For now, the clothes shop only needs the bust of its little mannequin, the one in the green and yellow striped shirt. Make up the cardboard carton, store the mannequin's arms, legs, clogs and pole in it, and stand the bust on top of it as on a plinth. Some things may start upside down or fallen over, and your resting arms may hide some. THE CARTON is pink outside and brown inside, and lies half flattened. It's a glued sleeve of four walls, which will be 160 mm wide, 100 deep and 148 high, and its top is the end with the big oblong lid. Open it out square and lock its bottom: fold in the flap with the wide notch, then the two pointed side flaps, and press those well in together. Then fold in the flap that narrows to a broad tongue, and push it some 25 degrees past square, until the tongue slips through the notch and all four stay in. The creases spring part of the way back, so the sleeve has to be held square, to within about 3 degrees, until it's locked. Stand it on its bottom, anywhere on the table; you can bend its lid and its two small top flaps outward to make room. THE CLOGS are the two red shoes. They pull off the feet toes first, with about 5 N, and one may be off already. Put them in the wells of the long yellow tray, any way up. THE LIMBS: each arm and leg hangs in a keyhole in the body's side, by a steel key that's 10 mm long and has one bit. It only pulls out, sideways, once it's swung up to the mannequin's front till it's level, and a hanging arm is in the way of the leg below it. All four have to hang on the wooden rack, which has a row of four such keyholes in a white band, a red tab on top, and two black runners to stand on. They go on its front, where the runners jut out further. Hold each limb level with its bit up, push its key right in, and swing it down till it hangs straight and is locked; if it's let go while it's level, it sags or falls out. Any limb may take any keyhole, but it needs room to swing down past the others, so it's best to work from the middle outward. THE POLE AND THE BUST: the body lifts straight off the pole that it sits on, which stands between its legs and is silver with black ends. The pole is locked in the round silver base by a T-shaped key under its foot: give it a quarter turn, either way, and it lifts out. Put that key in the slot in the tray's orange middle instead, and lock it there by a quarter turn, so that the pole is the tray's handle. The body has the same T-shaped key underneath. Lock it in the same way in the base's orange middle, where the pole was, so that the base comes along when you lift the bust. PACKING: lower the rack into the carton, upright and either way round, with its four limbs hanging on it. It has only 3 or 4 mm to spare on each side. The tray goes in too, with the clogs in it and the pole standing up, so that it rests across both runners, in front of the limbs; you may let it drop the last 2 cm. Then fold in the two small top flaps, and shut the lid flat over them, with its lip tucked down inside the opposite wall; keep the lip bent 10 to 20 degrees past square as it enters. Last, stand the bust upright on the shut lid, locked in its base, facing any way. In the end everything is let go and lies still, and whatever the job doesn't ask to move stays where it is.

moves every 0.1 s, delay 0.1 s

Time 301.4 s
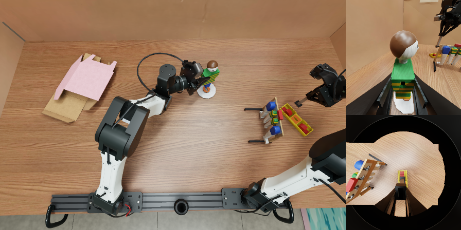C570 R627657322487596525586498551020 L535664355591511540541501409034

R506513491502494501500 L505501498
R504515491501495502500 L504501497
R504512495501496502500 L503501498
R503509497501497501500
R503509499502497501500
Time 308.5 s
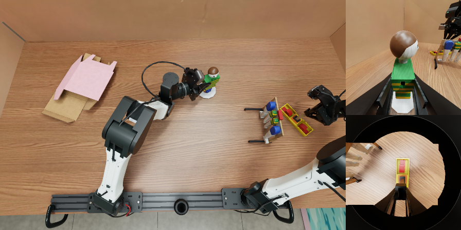C570 R632674315483595524582500557020 L537671352590511542542500409034

R499502500500508500500 L500503499499492499490
R499501500500516500500 L500503499499484499490
R499499500500523500490 L500503499498478500490
R499499500500526501490 L499503500497474501490
R499499500499528501504 L498503501496472501490
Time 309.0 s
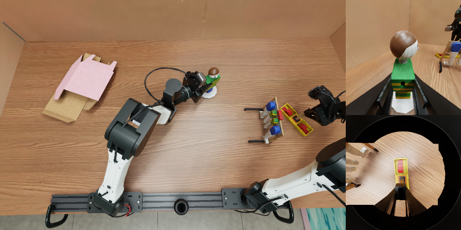C570 R633675315487595529590499543020 L538671352582508557557501418034

R499499499498530501500 L496503501496472500490
R500499499498530500500 L495503502496471500490
R499499499498530500500 L493503502497470500490
R499499499497530500500 L492503502497470500490
R499499499497530500500 L490503501497470500490
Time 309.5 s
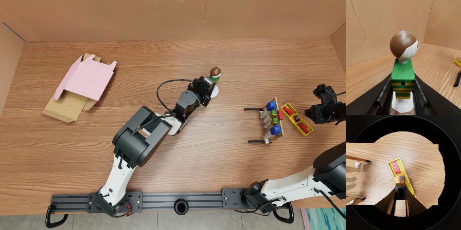C570 R633675315496595532600501509020 L540672351559509580581500441034

R499499499497530499500 L490503502497470500490
R499499498498530499500 L491502503497470500490
R499499498498531500500 L491502504498469500490
R499499498498531500500 L490503505499469499490
R499499498498531500500 L490502505499468499490
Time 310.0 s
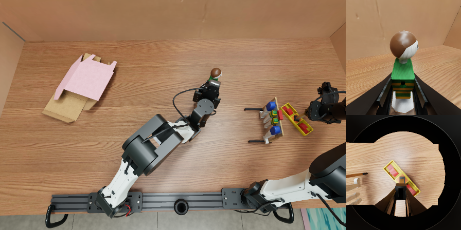C570 R633675315506595531597502476020 L540672350529510595596500470034

R499499497498531499500 L489502505499468499490
R499499497498531499500 L489502504499468499490
R499499497498531499500 L488502503500469499490
R499499497499531499490 L488502503500469499490
R499499497499531499504 L488502502501469499490
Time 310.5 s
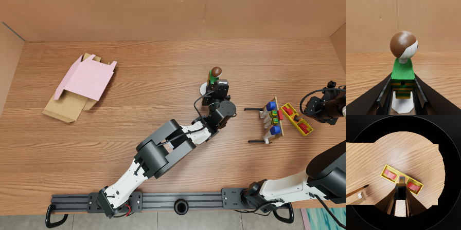C570 R633675316515595526583502444020 L542671351495512599600501504034

R500499496499532499500 L487502502502468499490
R500499496499532499500 L487502501502468498490
R500499496499532499500 L486502500503468498490
R500499497498531499500 L485501500505468496490
R500499498498523498500 L485503500509476494490
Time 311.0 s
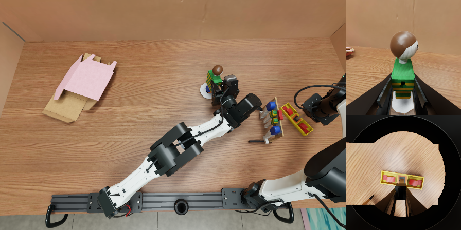C570 R633675315523595519558503419020 L542670351459517590591515538034

R501499499498515498490 L488506500515486487490
R501499499498508498504 L492506502512493488490
R501499499498505498500 L494503502505497495490
R501499499498503498500 L495502502503498498490
R501499499498503498500 L495503502
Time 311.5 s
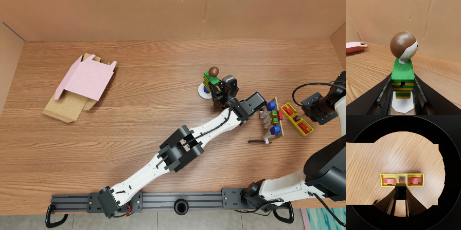C570 R633675315525595517549503413020 L540671351451512587587499549034

R501499499498502498500 L495503501
R501499499 L496502500
R501499499 L496503500
R502499499499500499490 L497502500
R502499500 L498502500
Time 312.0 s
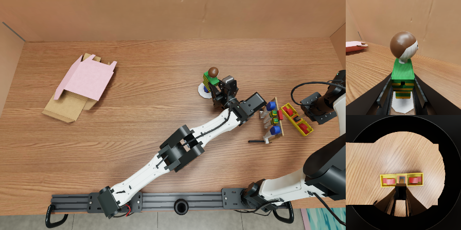C570 R633675315526595515547501412020 L539671351450509586586498551034

R501499500500500500504 L499502501
L500502501
L500502501
L500502501
L500502501
L500502501
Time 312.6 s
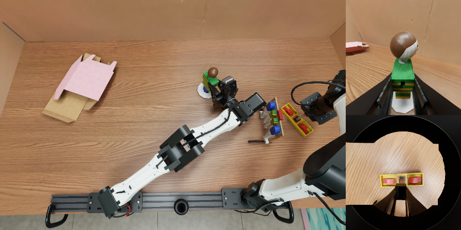C570 R633675315526595515547500412020 L539671351450509586586498551034

hold
hold
hold
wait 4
L501492501500500499490
L500483501501500497490
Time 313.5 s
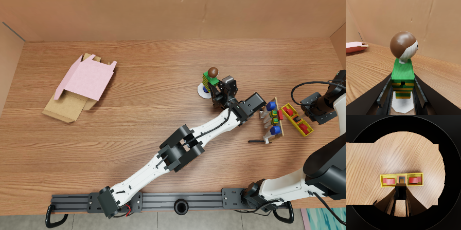C570 R633675315526595514547500412020 L539671351450510586586500550034

L501473501503500495490
L501462501505499494490
L496465504503500495490
L492467508502501496490
L480463514504504498490
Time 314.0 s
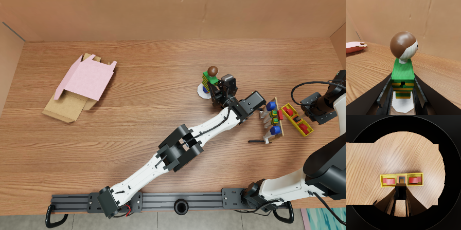C570 R633675315526595514547500412020 L539671352453515587588500547034

L470457520505506501490
L465457518501506509490
L463457519499506513490
L466454521502507509490
L468450523504509505490
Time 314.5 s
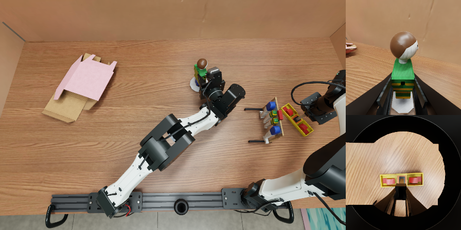C570 R633675315526595514547500412020 L527670361466515593594499535034

L468450526505510503490
L469452528506511500490
L471454528507511499490
L474457529508512498490
L475459531508513497490
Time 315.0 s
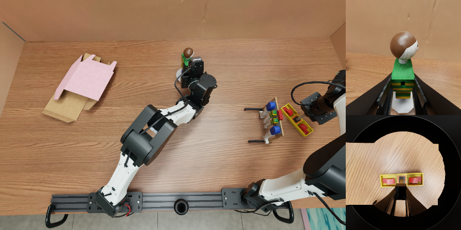C570 R633675315526596514547500412020 L512668372481516597598504518034

L477459531509513496490
L478461532509511495490
L481463533510510495490
L482467535510510496490
L489468527510507496490
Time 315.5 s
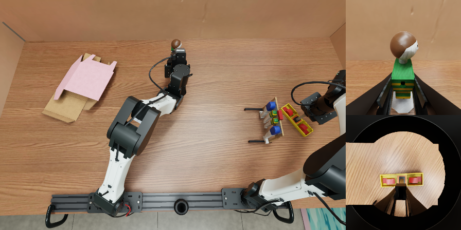C570 R633675315526596514547500412020 L500669384497517599600504502034

L489475528509504496490
L490479528509502496490
L489479529509501496490
L487477526510499497490
R500499500500500500490 L491482518508498498490
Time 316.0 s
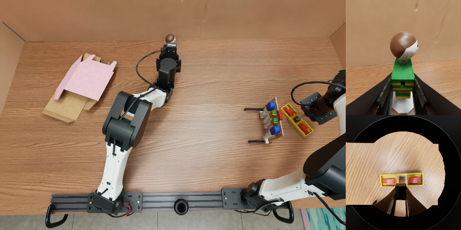C570 R633675315526596514547500412020 L495671392506516599600502494034

R500499500500500500504 L495487512507497498490
L497490509506496499490
L497493508505496499490
R500500501500500500490 L497493508504496499490
L498496507504495498490
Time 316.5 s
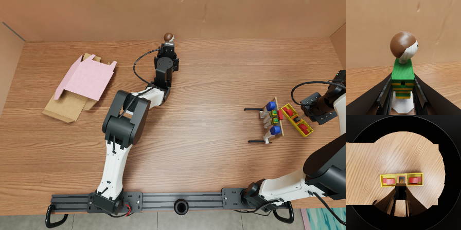C570 R633674315526596514547500412020 L494671393507514599600502493034

R501500501500500500504 L499498507504494498490
L500501507503494497490
R501500501500500500490 L501503506503493497490
L500503506502493498490
R500500500500500500504 L498503505502493498490
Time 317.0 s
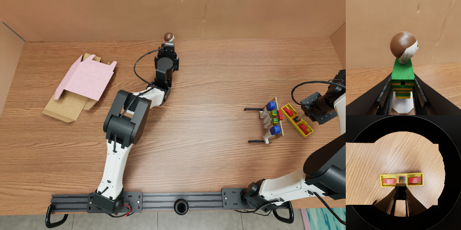C570 R633674315526596514547500412020 L494671394507512599600501493034

L498503505501494498490
R500500500500500500490 L498503504501494498490
L498503504501494498490
R500500500500500500504 L498503504501493498490
L498502503501494498490
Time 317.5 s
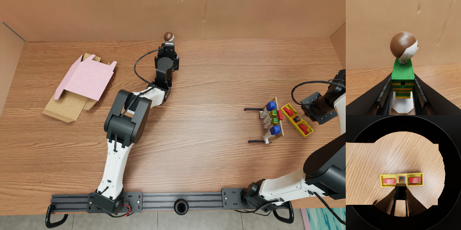C570 R633674315526596514547500412020 L494671394505511599600500495034

R500500500500500500490 L498502501501495499490
L499502500
R500500500500500500504 L498502500
L499502500
R500500500500500500490 L499502500
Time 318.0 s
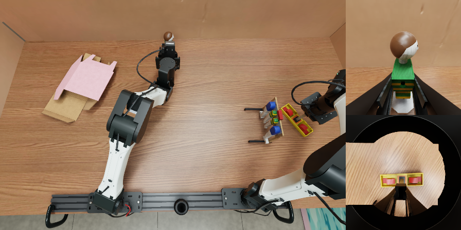C570 R633674315526596514547500412020 L494671395501510599600500499034

L499502500
R500500500500500500504 L499502500
L499502500
R500500500500500500490 L500502500
L499502500
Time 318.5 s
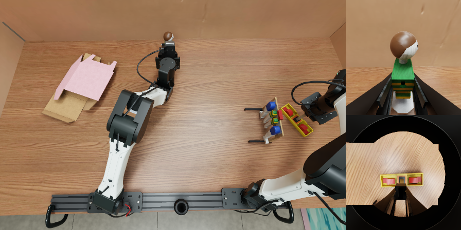C570 R633674315526596514547500412020 L494671395501510600600499499034

R500500500500500500504 L500502500
L500502500
R500500500500500500490
hold
R500500500500500500504
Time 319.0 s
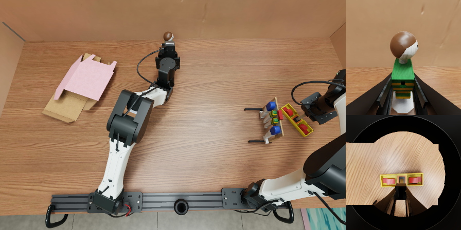C570 R633674315526596514547500412020 L494671395501510600600499499034

hold
R500500500500500500490
hold
R500500500500500500504
L500501500
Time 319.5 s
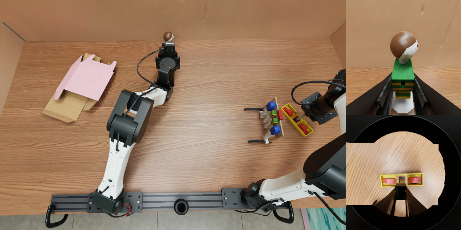C570 R633674315526596514547500412020 L494671395501510600600499499034

R500500500500500500490 L501500500499493500490
L501501500499485500490
R500500500500500500504 L501500499499478499490
L500499497500475499490
R500500500500500500490 L499499496501473498490
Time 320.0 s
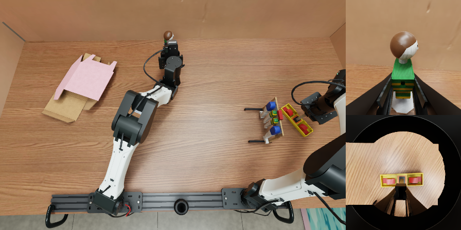C570 R633674315526596514547500412020 L495671396483510598599500517034

L499499496501473498490
R500500500500500500504 L498499496501472498490
L497499495501472498490
R500500500500500500490 L497499494502476498490
L497499494502479498490
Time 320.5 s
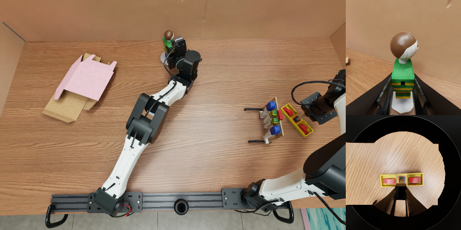C570 R633674315526596514547500412020 L495671396451511587587501549034

R500500500500500500504 L497499494502486499490
L498500494502492499490
R500500500500500500490 L498500495501496500490
L499500496
R500500500500500500504 L500500496
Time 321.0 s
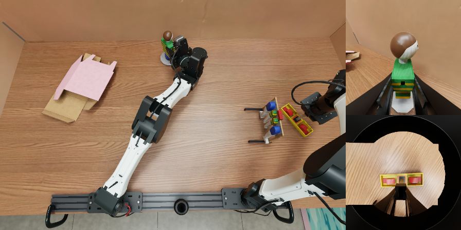C570 R633674315526596514547500412020 L495671396443510581582498558034

L500500497
R500500500500500500490 L500500497
hold
R500500500500500500504
hold
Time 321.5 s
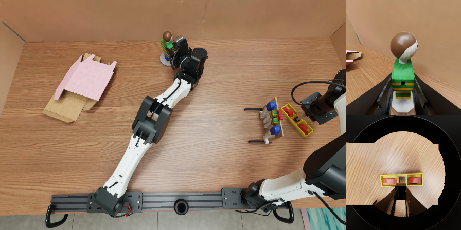C570 R633674315526596514547500412020 L495671395441510580581499559034

R500500500500500500490
hold
R500500500500500500504 L501500500500500500536
L501500500500500500536
R500500500500500500490 L501497501501501499520
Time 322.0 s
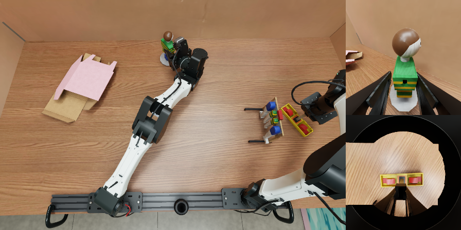C570 R633674315526596514547500412020 L494674395441511580580502560068

L502488501503501498500
R500500500500500500504 L503485502503501498500
L503484502503501498500
R500500500500500500490 L503484502503501498500
L502485502503501498500
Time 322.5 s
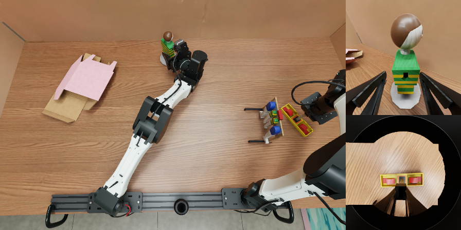C570 R633674315526596514547500412020 L494676394441512580580503560069

R500500500500500500504 L502485502503501498500
L502486502503501498500
R500500500500500500490 L503477498504501497500
L504467493505500497500
R500500500500500500504 L507471487504500497500
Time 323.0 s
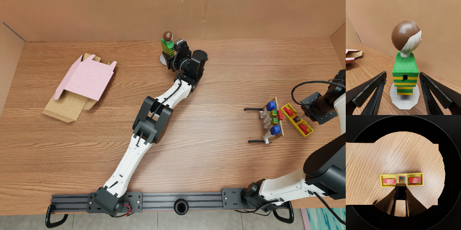C570 R633674315526596514547500412020 L495671394441510580581499559069

L510483483
R500500500500500500490 L511498475500500500500
L511506468498499501500
R500500500500500500504 L495509465494501504500
L479506466491502505500
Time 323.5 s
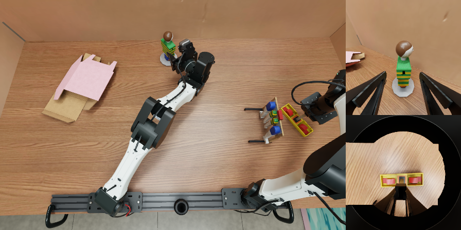C570 R633674315526596514547500412020 L501668384445511583583501556069

R500500500500500500490 L471504473491503506500
L469503475491504506500
R500500500500500500504 L465508475489505508500
L461512473487505509500
R500500500500500500490 L469509483490503507500
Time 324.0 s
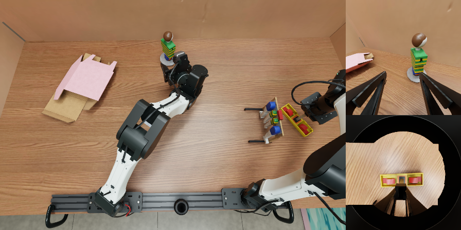C570 R633674315526596514547500412020 L491668370449517584586515549069

L470508483491504507500
R500500500500500500504 L468508478490505508500
L461510473488506510500
R500500500500500500490 L470507482491504508500
L470507482491504508477
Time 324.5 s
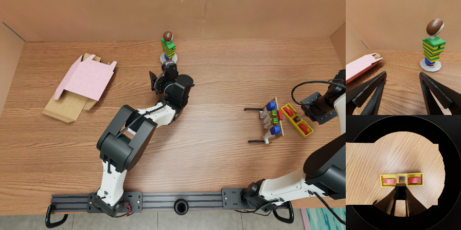C570 R633674315526596514547500412020 L480668361453521586587526541069

R500500500500500500504 L468509478490506509477
L461510473488506510489
R500500500500500500490 L470507483491504508500
L472507483491506508500
R500500500500500500504 L469510478491507509500
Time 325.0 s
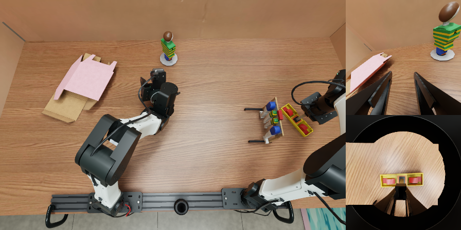C570 R633674315526596514547500412020 L471669352458526587587537531046

L461511473489508510500
R500500500500500500490 L471509482491506508500
L473509482491507508500
R500500500500500500504 L471510479491508509500
L462511474490509510500
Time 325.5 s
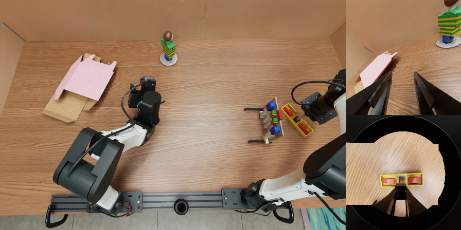C570 R633674315526596514547500412020 L459669343463530588586547520046

R500500500500500500490 L461511474490510511500
L463512474490512512500
R500500500500500500504 L466513474490513512500
L466514475490514512500
R500500500500500500490 L467515476491515512500
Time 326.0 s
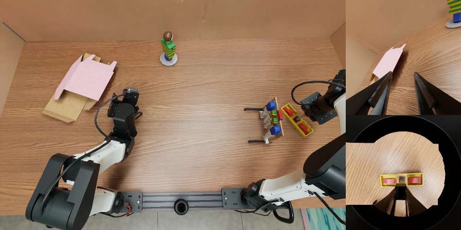C570 R633674315526596514547500412020 L442669332468533589580559507046

L469516477492515512500
R500500500500500500504 L471518477492516513500
L472519477492517513500
R500500500500500500490 L474519478493517512500
L487516485494515508500
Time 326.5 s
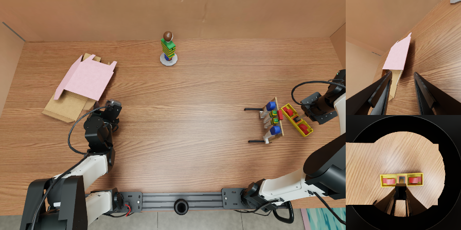C570 R633674315526596514547500412020 L425672324474533591571570495046

R500500500500500500504 L492517490494514506500
L492517492495511505500
R500500500500500500490 L488519492495509504500
L491524491494508503500
R500500500500500500504 L493522491494507502500
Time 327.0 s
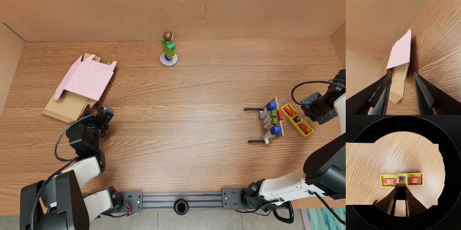C570 R633674315526596514547500412020 L419673322481532593563576486046

L495521492494506501500
R500500500500500500490 L495520492495504500500
L494519493495503500500
R500500500500500500504 L493518493495503500500
L492517493495503500500
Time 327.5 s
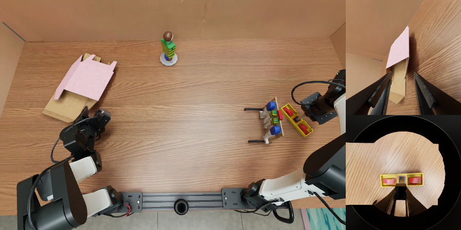C570 R633674315526596514547500412020 L417676321484534593560578482046

R500500500500500500490 L495515494496502499500
L498513496497502498500
R500500500500500500504 L499512497497501498500
L498512496497500498500
R500500500500500500490 L497511496497500498500
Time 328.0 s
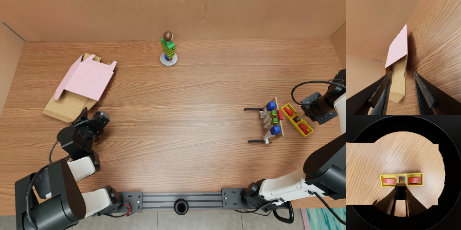C570 R633674315526596514547500412020 L416677320486534593559579480046

L497512496497500497500
R500500500500500500504 L499509497497500498500
L500506498
R500500500500500500490 L500503499
L500503499
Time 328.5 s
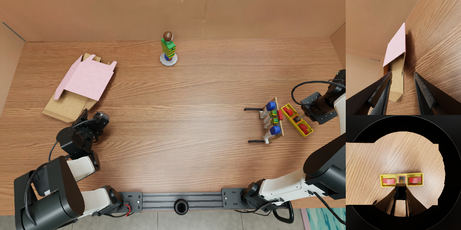C570 R633674315526596514547500412020 L415679320487536592560577478046

R500500500500500500504 L500502499
hold
R500500500500500500490
hold
R500500500500500500504
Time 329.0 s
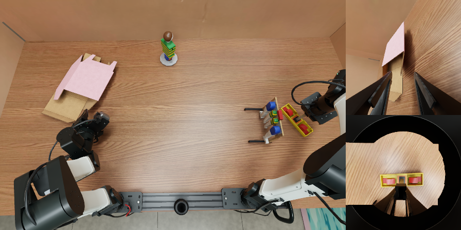C570 R633674315526596514547500412020 L416680319487537592560577478046

L499501502
R500500500500500500490 L498501505
L497502509
R500500500500500500504 L496500515
L495499522
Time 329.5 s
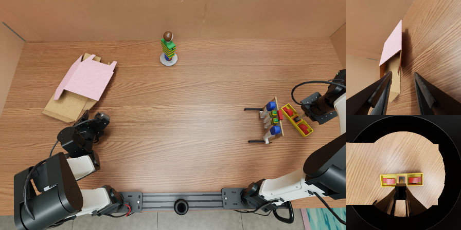C570 R633674315526596514547500412020 L415682320487539591561576476046

R500500500500500500490 L494501525
L496502525502499501477
R500500500500500500504 L498502523502499500477
L499502520502499500490
R500500500500500500490 L499501519
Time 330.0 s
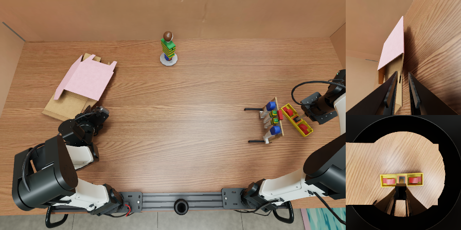C570 R633674315526596514547500412020 L413685328487539591560577476023

L500501519502499499489
R500500500500500500504 L500500518502499499489
L500499517502499499495
R500500500500500500490 L501499515
L501499514
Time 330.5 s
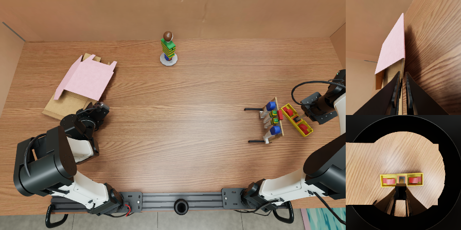C570 R633674315526596514547500412020 L412686333487539591560577476013

R500500500500500500504 L502500514
L501499514
R500500500500500500490 L502499514
L501499513
R500500500500500500504 L502499513
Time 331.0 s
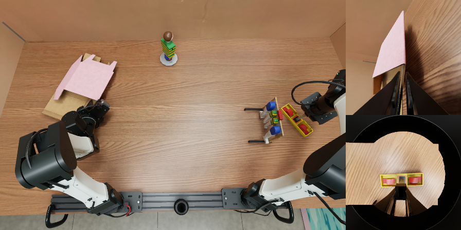C570 R633674315526596514547500412020 L411688336487539591560577476013

L502498511
R500500500500500500490 L503497509
L503497507
R500500500500500500504 L503496507
L503496507
